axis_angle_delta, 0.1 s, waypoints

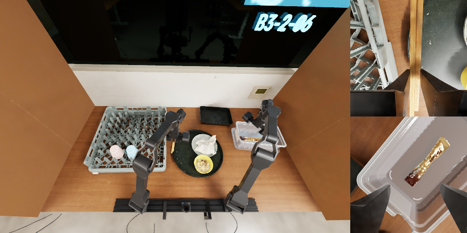R 428 -468 162, 20 -17 -97, -81 -59 -7, 66. L 327 71 149, 0 -1 -100, -12 -99 1, 11. Camera -77 79 901, 63 -2 -78, 0 -100 2

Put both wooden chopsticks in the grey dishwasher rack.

right position: 0.0 0.1 0.0; rotation: -0.21 0.17 0.96 46.0; gripper: 6.6
left position: 0.0 0.0 0.0; rotation: -0.02 -0.03 1.00 0.1; gripper: 0.6
